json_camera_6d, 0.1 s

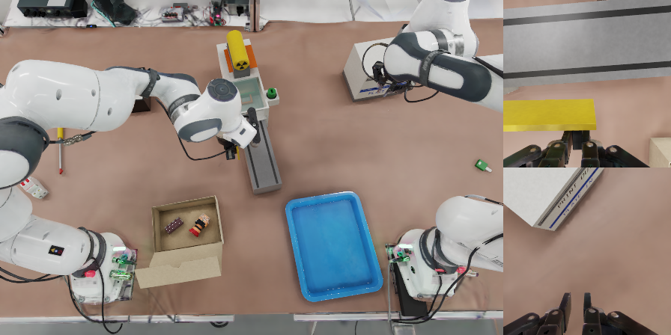R 416 -241 939, 1 35 94, 79 57 -22, 15. L -76 -56 1019, -2 36 93, 16 92 -35, 11. Camera 1053, -1 -35 -94
{"right": {"position": [0.416, -0.241, 0.939], "rotation": [0.608, -0.745, 0.274, 0.794, 0.566, -0.221], "gripper": 0.015}, "left": {"position": [-0.076, -0.056, 1.019], "rotation": [0.987, -0.141, 0.071, 0.157, 0.923, -0.353], "gripper": 0.011}}

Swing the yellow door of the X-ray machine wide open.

{"right": {"position": [0.416, -0.241, 0.939], "rotation": [0.608, -0.745, 0.274, 0.794, 0.566, -0.221], "gripper": 0.015}, "left": {"position": [-0.132, -0.069, 1.022], "rotation": [0.943, 0.308, -0.126, -0.333, 0.884, -0.327], "gripper": 0.000}}
